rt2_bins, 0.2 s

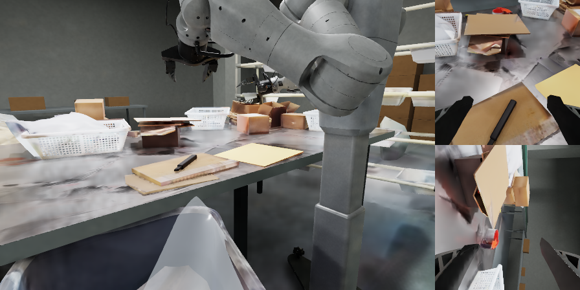R 548 -64 250, 78 58 -22, 17 14 98, 71. L 255 398 302, 75 -33 -57, -39 -92 3, 82. Camera -381 778 266, 78 -59 -21, -61 -80 -2

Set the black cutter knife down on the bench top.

0 126 122 131 128 130 129 32 128 128 128 128 128 128 0
